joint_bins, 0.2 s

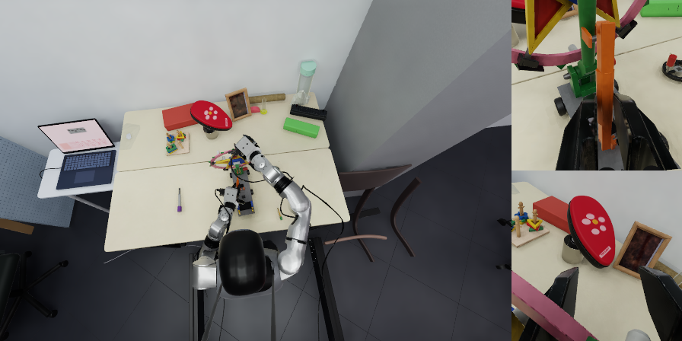R joints -97 -40 71 31 76 22 -2, 479 -5 259, 83 50 -25, 56 -77 31, 47. L joints -23 11 -20 -33 -23 58 18, 340 31 108, 91 -30 -29, -32 -95 -3, 11. Camera 45 -41 994, 38 -2 -93, -9 -100 -2

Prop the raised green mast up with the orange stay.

128 128 128 128 128 128 128 145 130 118 124 139 134 115 137 0
